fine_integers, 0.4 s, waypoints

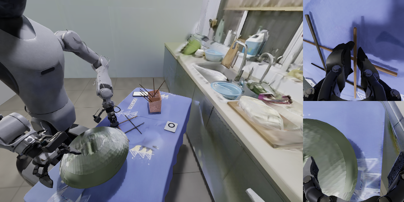R 451 -254 223, 79 9 -61, 13 -99 3, 121. L 312 157 6, 34 -27 -90, -79 44 -43, 5. Camera 829 -367 706, -32 76 -57, 92 39 0
45143,-25407,22311,-27757,-2036,-13779,12060,31169,15682,609,-14496,25196,-6186,471

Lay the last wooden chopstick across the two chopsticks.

43494,-26329,22301,-26916,-3350,-13914,12060,31306,15554,853,-14492,25175,-6241,2228
